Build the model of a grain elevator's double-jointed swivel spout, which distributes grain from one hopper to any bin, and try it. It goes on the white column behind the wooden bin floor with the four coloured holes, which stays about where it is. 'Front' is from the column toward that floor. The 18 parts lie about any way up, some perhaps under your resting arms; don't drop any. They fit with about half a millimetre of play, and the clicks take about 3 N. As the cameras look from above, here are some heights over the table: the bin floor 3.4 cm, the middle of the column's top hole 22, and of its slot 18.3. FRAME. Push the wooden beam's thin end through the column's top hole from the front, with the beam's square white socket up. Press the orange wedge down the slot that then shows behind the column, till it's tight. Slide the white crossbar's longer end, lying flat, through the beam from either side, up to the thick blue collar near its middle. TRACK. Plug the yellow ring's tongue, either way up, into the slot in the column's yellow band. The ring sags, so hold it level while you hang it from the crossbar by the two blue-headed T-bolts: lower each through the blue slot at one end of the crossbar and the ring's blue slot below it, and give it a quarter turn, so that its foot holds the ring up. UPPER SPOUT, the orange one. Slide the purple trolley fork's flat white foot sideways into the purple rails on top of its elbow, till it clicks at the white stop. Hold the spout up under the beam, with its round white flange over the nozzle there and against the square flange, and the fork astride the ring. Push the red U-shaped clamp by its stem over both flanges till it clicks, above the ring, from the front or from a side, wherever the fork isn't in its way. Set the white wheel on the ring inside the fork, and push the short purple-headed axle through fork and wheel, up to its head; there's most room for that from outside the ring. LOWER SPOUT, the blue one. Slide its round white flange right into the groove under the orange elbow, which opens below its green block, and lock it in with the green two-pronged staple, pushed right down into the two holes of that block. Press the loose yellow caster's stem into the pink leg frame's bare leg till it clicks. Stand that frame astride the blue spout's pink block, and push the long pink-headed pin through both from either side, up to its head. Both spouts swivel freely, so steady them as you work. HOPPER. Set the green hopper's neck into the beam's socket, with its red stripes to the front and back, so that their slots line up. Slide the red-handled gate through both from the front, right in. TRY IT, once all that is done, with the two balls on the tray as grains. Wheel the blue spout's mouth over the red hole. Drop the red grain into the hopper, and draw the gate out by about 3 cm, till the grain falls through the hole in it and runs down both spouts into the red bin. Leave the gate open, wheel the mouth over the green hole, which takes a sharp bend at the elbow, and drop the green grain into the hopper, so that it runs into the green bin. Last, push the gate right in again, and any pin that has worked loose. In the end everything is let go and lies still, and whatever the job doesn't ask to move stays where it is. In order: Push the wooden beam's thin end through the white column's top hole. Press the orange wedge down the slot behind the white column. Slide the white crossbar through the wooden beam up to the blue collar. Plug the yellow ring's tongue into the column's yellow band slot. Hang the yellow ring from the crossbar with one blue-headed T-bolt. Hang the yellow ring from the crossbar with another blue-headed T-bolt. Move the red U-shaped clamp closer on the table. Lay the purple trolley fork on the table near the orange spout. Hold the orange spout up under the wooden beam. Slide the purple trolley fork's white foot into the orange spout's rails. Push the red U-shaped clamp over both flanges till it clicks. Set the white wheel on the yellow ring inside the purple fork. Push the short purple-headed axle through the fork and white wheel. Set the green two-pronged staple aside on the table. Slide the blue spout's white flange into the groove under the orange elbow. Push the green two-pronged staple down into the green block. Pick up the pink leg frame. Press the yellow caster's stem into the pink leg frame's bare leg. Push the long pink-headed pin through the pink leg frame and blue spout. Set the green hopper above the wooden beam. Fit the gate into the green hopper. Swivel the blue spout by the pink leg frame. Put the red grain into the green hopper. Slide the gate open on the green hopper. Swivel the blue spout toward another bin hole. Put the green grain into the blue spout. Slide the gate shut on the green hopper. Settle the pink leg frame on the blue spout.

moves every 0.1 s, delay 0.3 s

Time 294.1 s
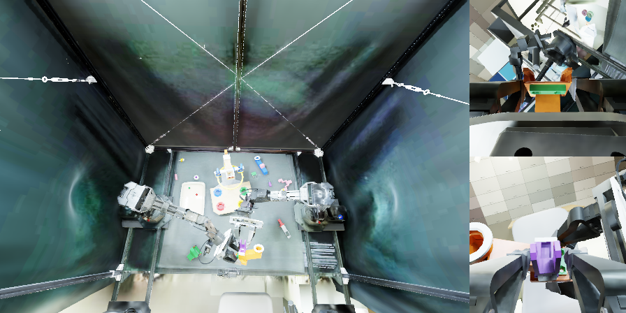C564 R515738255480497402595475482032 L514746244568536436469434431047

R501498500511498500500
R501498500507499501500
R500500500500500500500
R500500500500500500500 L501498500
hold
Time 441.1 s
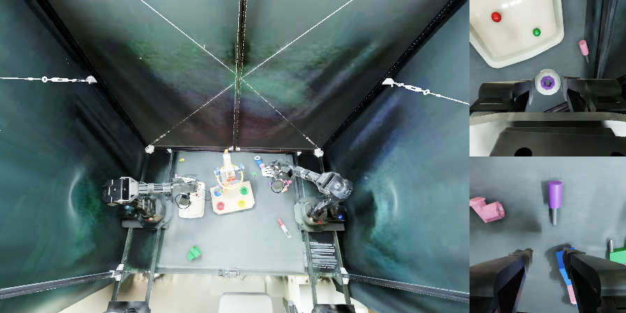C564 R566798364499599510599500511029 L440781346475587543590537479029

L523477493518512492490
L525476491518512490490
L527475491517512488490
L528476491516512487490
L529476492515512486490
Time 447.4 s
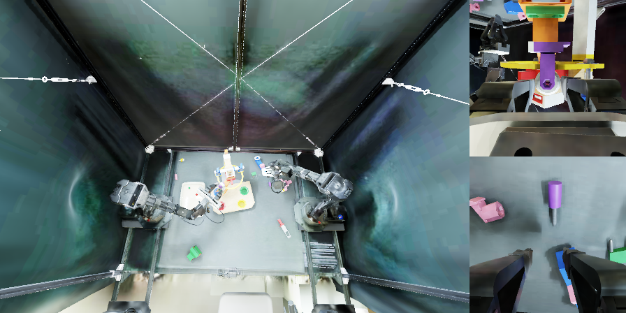C564 R566798364499599510599500511029 L488761335561524576578501437029

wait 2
L500500499500500500514
L499499499500500500510
L499499499500500500508
L499499498
L499499498
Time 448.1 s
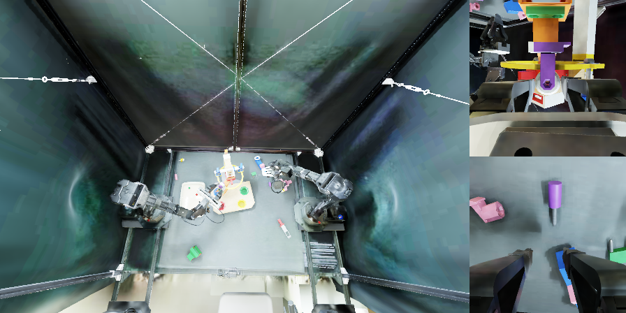C564 R566798364499599510599500511029 L488761335561524576578501437038

L500498498
L499498499
L500498498
L499498499
L499498499
L500498498
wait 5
R499502495
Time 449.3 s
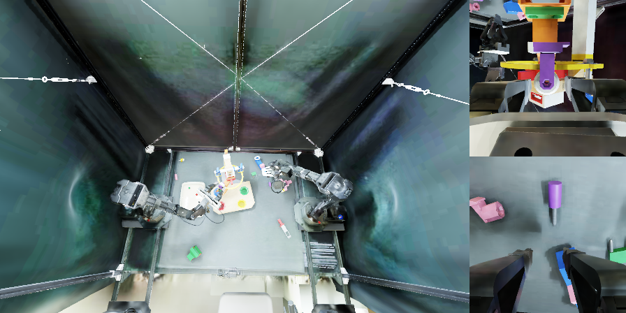C564 R566799364499599510599500511029 L487761335561524576578501437038

R498503490
R498505481
R497506474500500501500
R498508471501501501500
R499510473
R500509476
R501507482
R501509489
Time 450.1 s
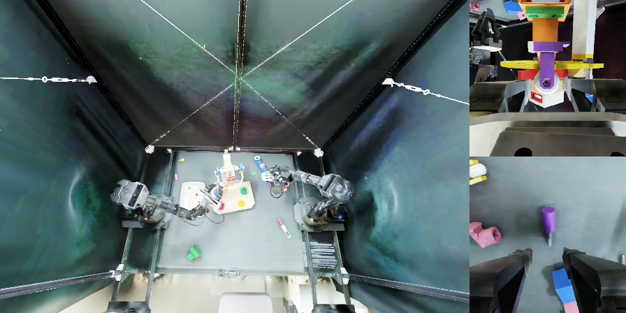C564 R565801357498599510600501509029 L487761335561524576578501437038

R501510493
R501511494
R502512494
R502510495
R502510496
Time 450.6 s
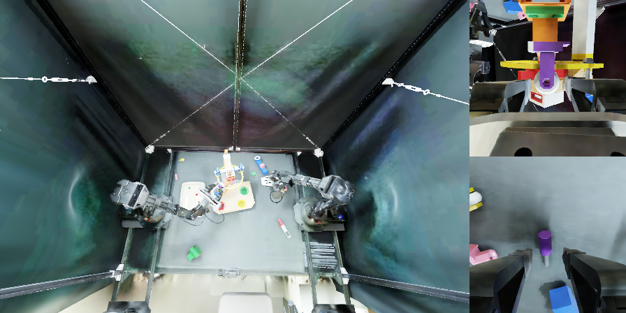C564 R565804352498599511600501509029 L487761335561524576578501437038

R502510496
R502510496
R502509496
R502506496
R503504496
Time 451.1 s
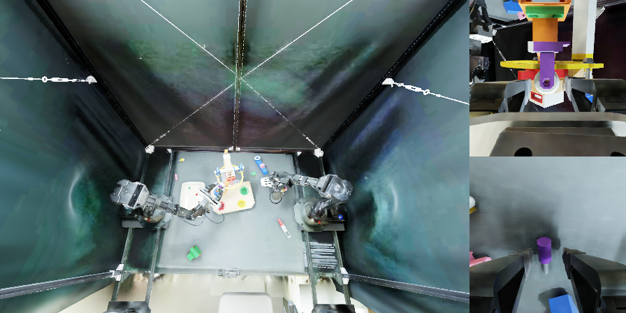C564 R564808352498599511600501509029 L487761335561524576578501437038

R502504496
R502504496
R503504495
R502502496
R500501498
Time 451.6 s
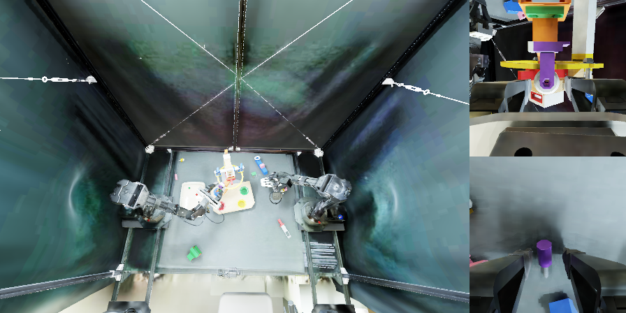C564 R564808352498599511600501509029 L487761335561524576578501437038

hold
hold
hold
R501500499500500500471
R501501500500501500471
R500500500500500500484
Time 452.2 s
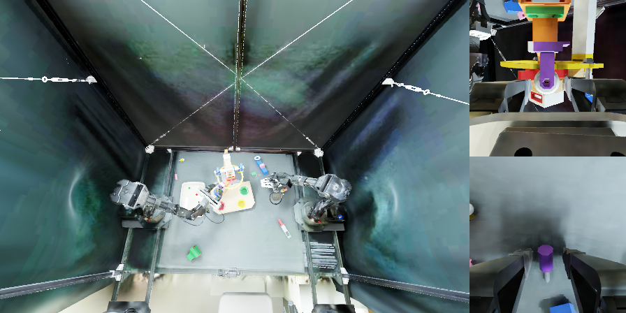C564 R565809351498599511600501509029 L487761335561524576578501437038

R500499501500500500488
R500499501500500500488
R500499501500500501488
hold
hold
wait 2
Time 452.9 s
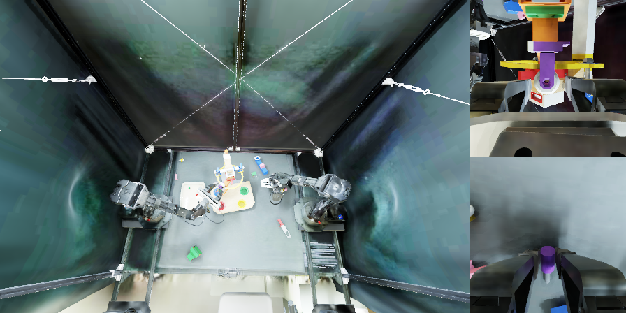C564 R565809351498599511600501509013 L487761335561524576578501437038

R500493501 L496499496
R500486500 L493497491
R495475497501500502490 L489489490
R489468494503500505490 L486481492
R479471485505499510490 L481478504
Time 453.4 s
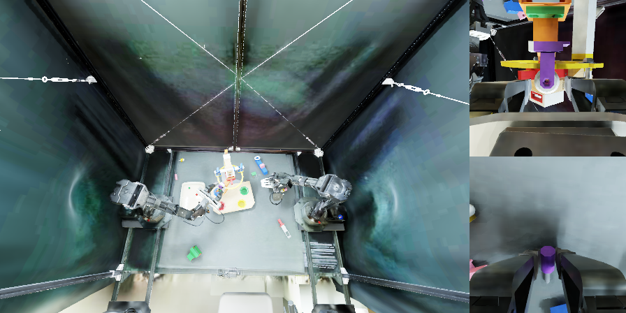C564 R565808350498599511600501509013 L487760334561524576578501437038

R470477477506498515490 L478480515
R474486478504497513490 L482486517500498500500
R477490475502497513490 L477493523
R476491473502498514490 L473499527
R475492472502498515490 L472500527
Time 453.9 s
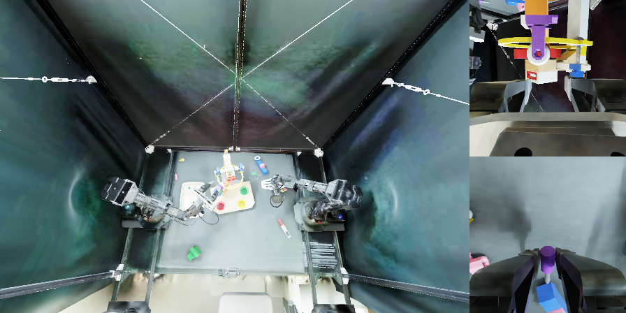C564 R560798345487598515599512511013 L481752333562523575577501436038

R472491471500497515490 L471506526
R470490472499498516490 L470512523
R470490474498498515490 L471514522
R469489473497498515490 L475516518
R468488473496498516490 L478518515
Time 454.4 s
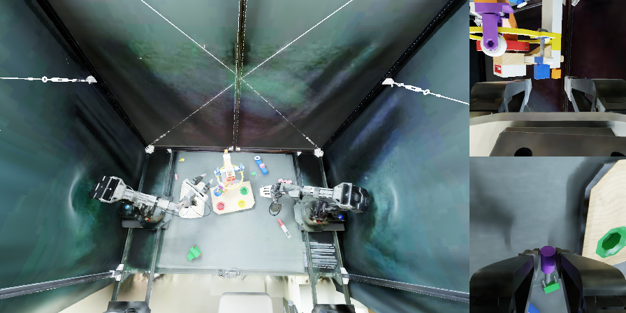C564 R550795334466593517594532514013 L470750342561523576578500437038

R468487474496498516490 L481520513
R467486475496498515490 L484517511
R466485475496499515490 L488516508
R465485476496499515490 L490514506
R461482479496500516490 L493512505
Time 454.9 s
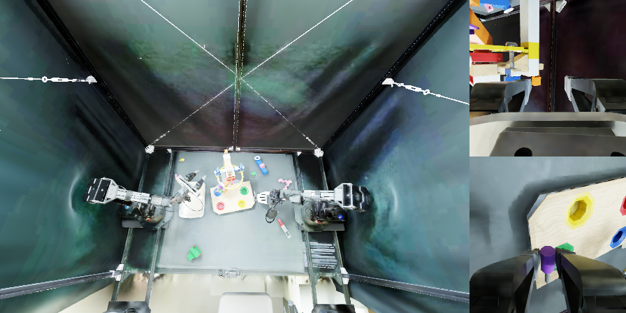C564 R537790323445583512583553515013 L460756349561523576578500438038

R458480481496501517490 L496508504
R456478482496501517490 L498506502
R468483488497501512490 L498505503
R468481489497502513490 L498505503
R463479488497504515490 L498505503
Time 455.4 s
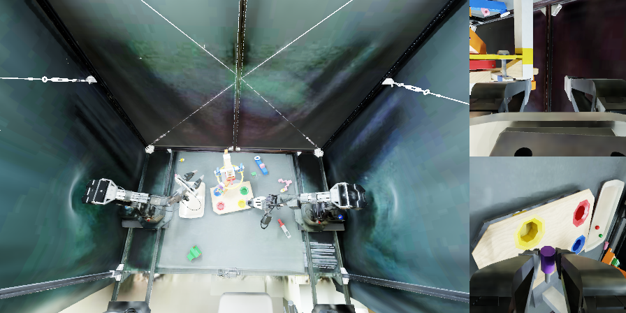C564 R522785314427568508569572512013 L457759350561522576578500437038

R459476486498504517490 L498505502
R458475486497507518490 L499504501
R457473488497508519490 L500502500
R465477490497507516490
R466476491498509517490
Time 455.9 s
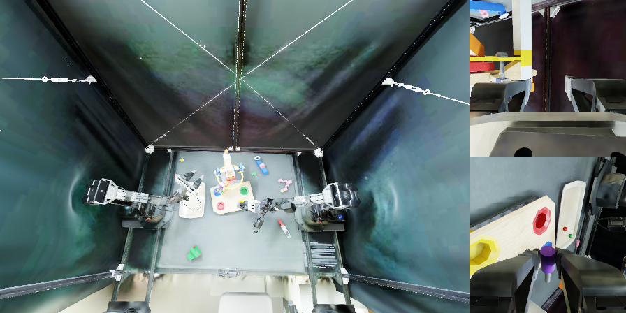C564 R511780310417556509556582508013 L457759351560523576578500438038

R465475492499511519490
R467476492501514520490
R471478493501516519490
R476480496502518517490
R479479499503519516490
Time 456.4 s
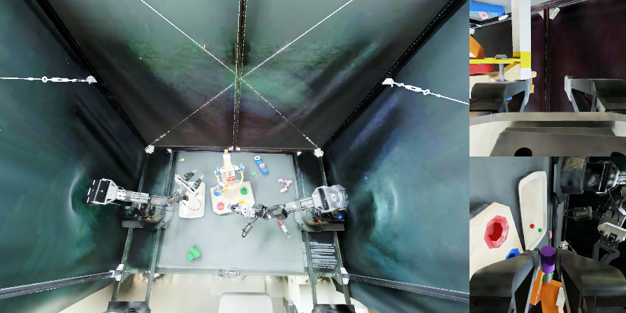C564 R497774307409535521536593501013 L457760351560523576578501438038

R483481502503520515490
R485483504503521514490
R486483505504521512490
R487485506504521511490
R481482512502521511490
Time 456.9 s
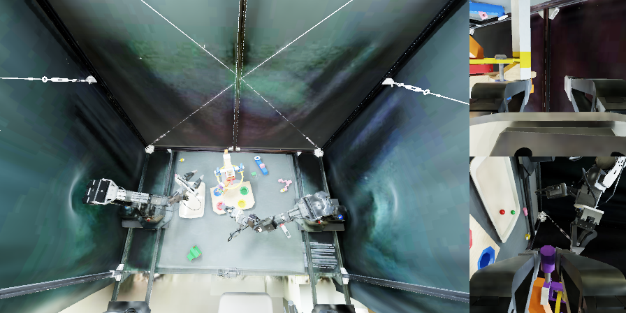C564 R490770307414515548517598500013 L457760351560523576579501438038

R476480516500519510490
R478479515499514509490
R483481518499511508490
R487482519499509508490
R490482518499508507490
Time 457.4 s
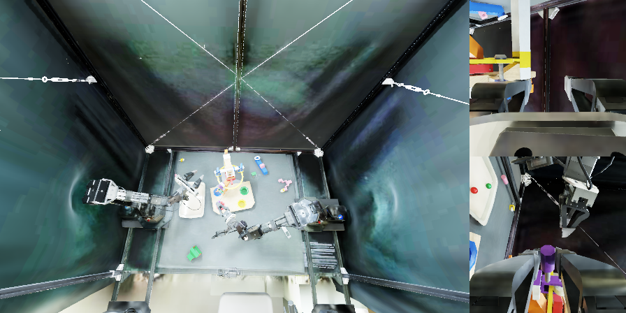C564 R483768311431504572508600502013 L457760351560523577579501438038

R492482515499506507490
R494484509500504506490
R497485507500502505490
R499485505500501504490
R500485505500500505490
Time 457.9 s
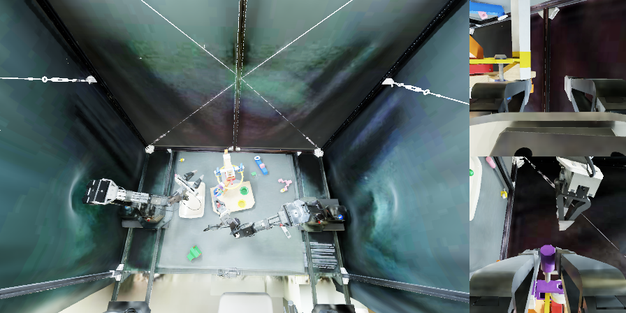C564 R479767318440501580504600501013 L457760351560523577579501438038

R501484506500500505490
R503485507500500504490
R503484506500500504490
R502482505499500505490
R501480503499500506490
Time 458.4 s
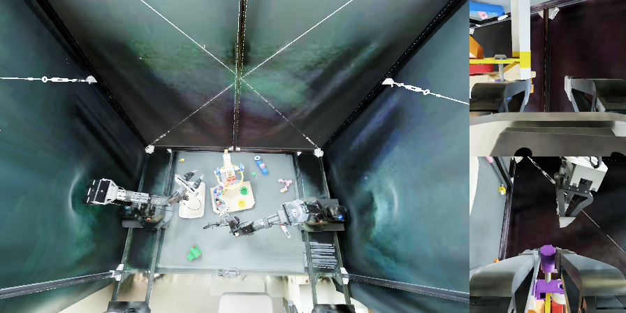C564 R480767320442501581504600502013 L457760351560523577579501438038

R500481501500500506490
R500481500500499506490
R499481499500499506490
R500481500499500505490
R500484501500500504490
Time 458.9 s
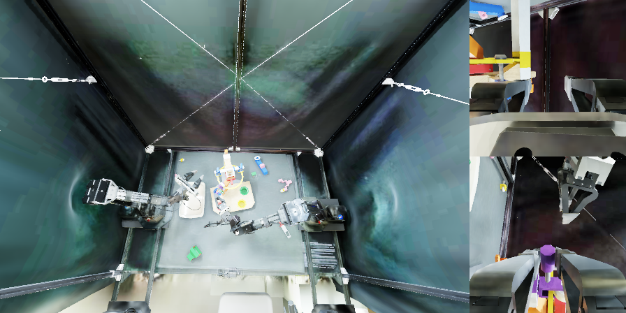C564 R481768322442501581504600501013 L457760351560523577579501438038

R499489501499500503490
R499494500
R499497501
R499498499
R499498500
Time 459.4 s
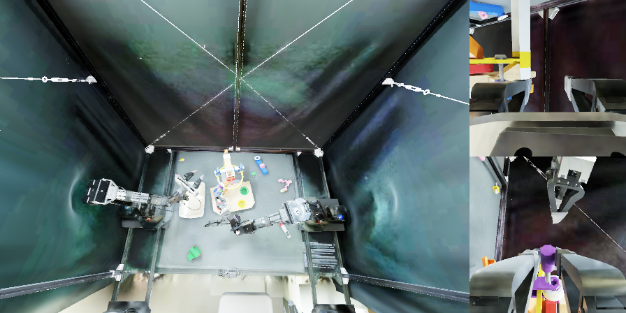C564 R481764322442499581500600501013 L457760351560523577579501438038

R499499499
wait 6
R499500501501499500490
R499499501502497500490
R499500501501497499490
hold
R503504502
R504505502
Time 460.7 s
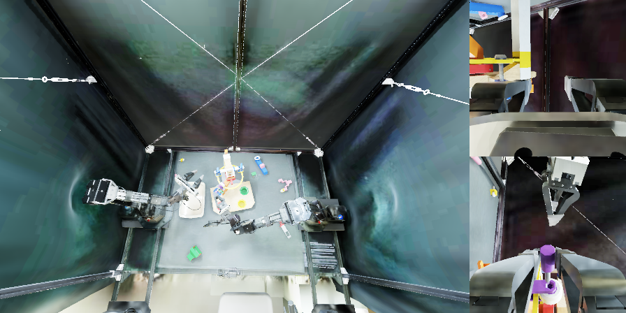C564 R480762322440498580499600501013 L457760351560523577579501438038

R504504502
R504505502
R504504503
R504503503
R504505503
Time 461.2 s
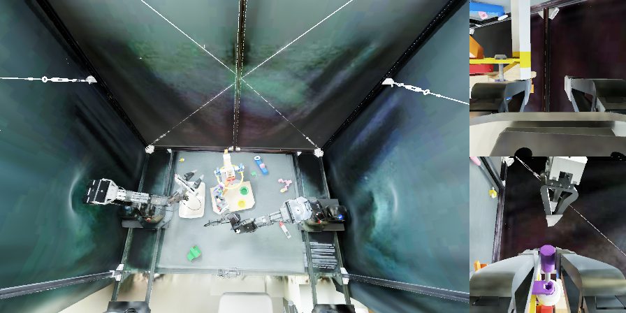C564 R480762323440498580499600501013 L457760351560523577579501438038

R505504503
R505505503
R504504503
R504505503
R505505503
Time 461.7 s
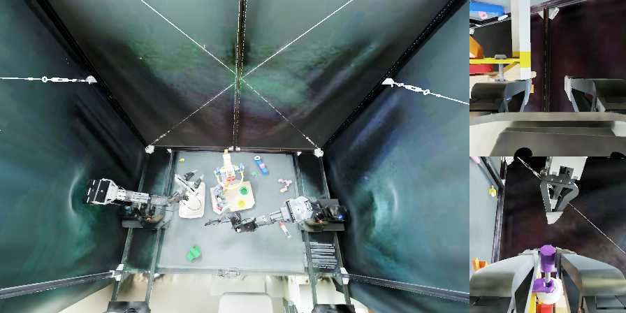C564 R481762324440498580499600501013 L457760351560523577579501438038

R504505502
R503504501
R503505501
R503505501
R503505502
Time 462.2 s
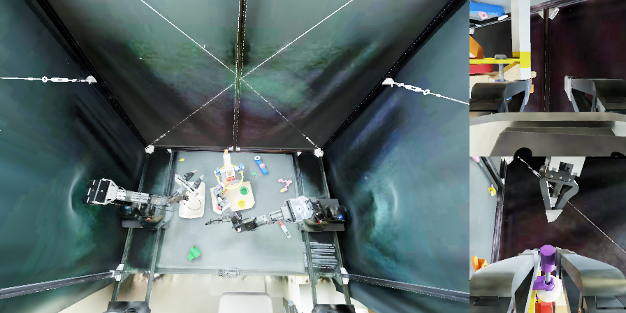C564 R481762324439498580499600501013 L457760351560523577579501438038

R502503501
R502503501
R501502501
R501503501
R501502501
R500503501
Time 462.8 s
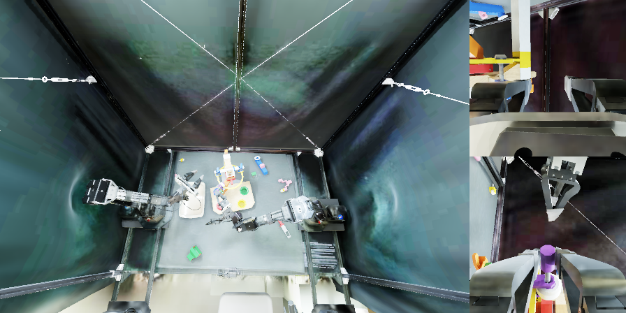C564 R482762324439498579499600502013 L457760351560523577579501438038

R501502501
R501502501
R501502501
hold
R501500501
R501499502
R501499502
R501500503
R502500504
R502500504
R502500504
R501500504
R501500504
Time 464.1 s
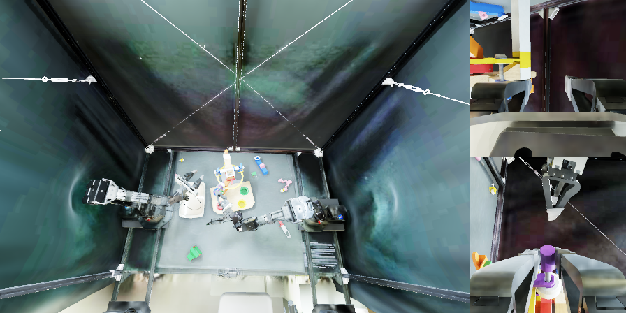C564 R482762324439498579500600502013 L457760351560523577579501438038

R501500503
R500500502
R500501502
R500499502
hold
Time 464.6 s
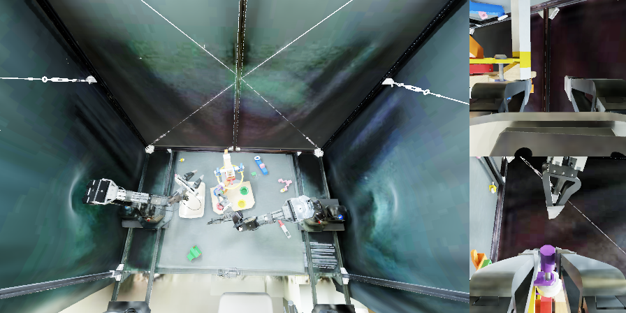C564 R483762325439498579500600502013 L457760351560523577579501438038

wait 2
R501500502
R501499503
R502499504
R504499505
R504500506
R504500507
R503499504
R502499501
R502499499
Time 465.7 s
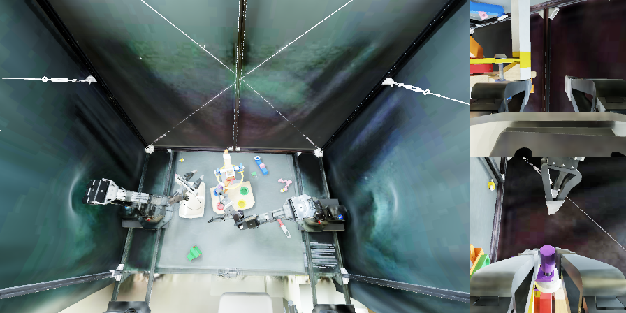C564 R484762328440499580500600502013 L457760351560523577579501438038

R502499500
R501500500
R502500501
R502499501
R502500502
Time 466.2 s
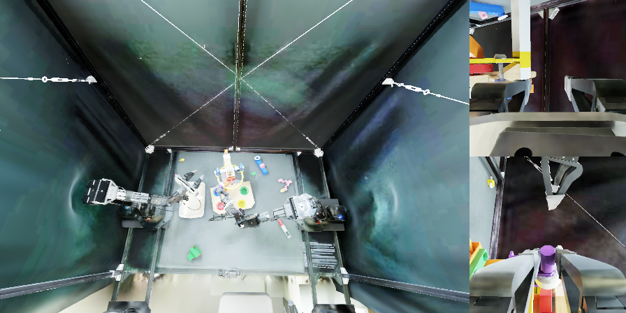C564 R485762329439499579500600502013 L457760351560523577579501438038

R501499502
R501499502
hold
R501500502
hold
R501500502
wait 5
R500500500500501500514
R499499499500500500510
R499498499500500500507
R496498493
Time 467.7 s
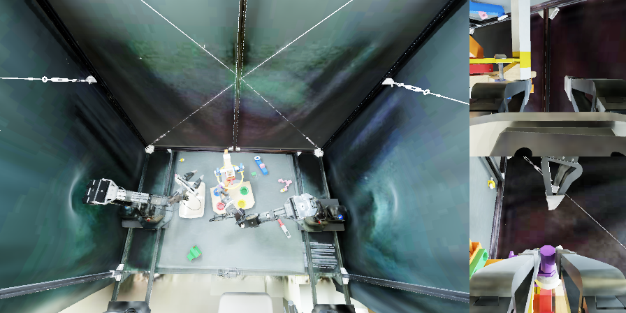C564 R485762329439499579500600501014 L457760351560523577579501438038

R496497492
R496497493
R496498493
R496498493
R496498494
R496498493
R496497494
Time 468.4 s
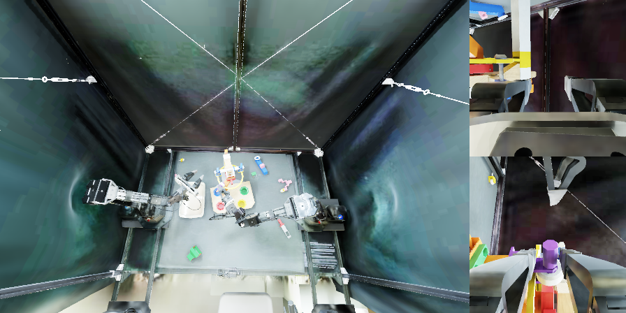C564 R486762330440500580500600501022 L457760351560523577579501438038

R498498496
R498498496
R498499496
R499500498
hold
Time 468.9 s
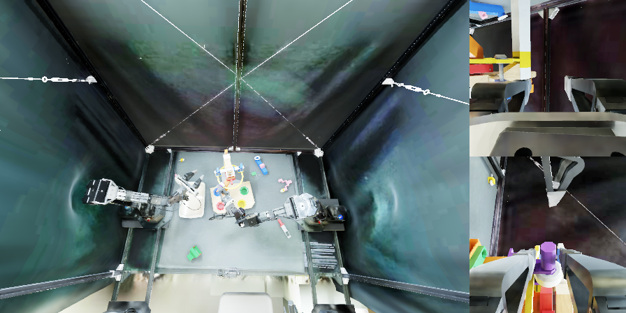C564 R486762330440499580500600501022 L457760351560523577579501438038

hold
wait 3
R504501495500500500524 L500495501
R508501489500500500523 L500489502500499501500
R519498484500499499513 L499479503
R528493481500497498500 L498473505500498500500
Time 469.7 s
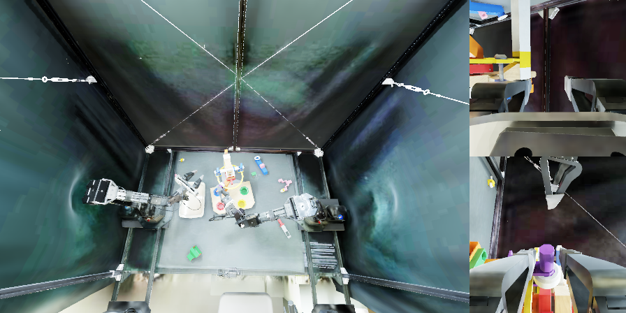C564 R485762329439499580500600501027 L457760351560523576579501438038

R535488485499494497500 L497474505
R539486490499492496500 L497477503
R533490495499493496500 L498482502
R534494497499493495500 L499489502
R538498497499492494500 L500496502
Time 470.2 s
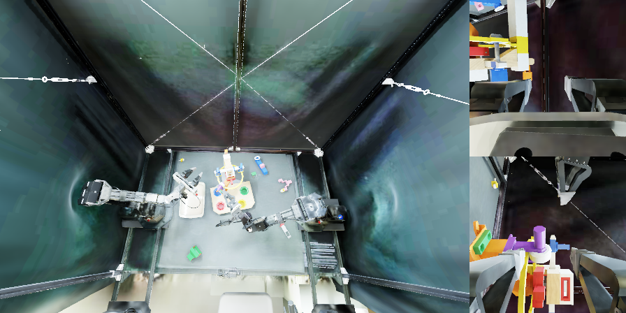C564 R496757322434501575503600501045 L456750352559523577579503439038

R541499496499491494500 L500498501
R541505501499488491500
R541512505500485487500
R537519510501485483500
R532524514501485482500
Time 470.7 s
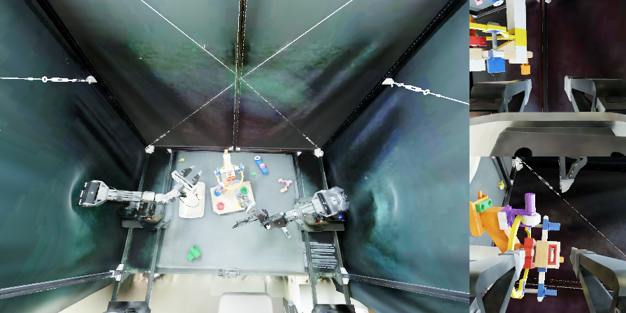C564 R510753321426506567508600500045 L456747352559524577579502439038

R522527516501486481500
R515529516502486480500
R509529519503487479500
R506528521503487479500
R509528524503488479500
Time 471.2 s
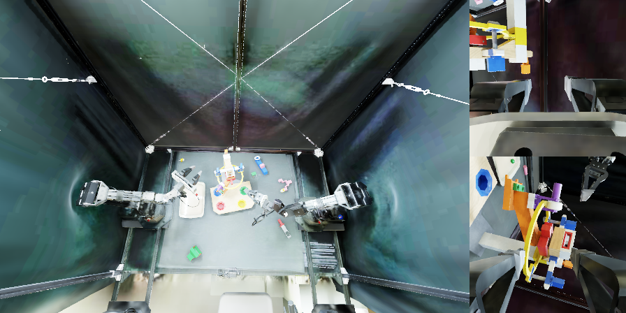C564 R522757325415523548528596505045 L456747352559524577579502439038

R511526526502489479500
R515522527502489479500
R518521528502490479500
R525521527501491479500
R529520525500491479500
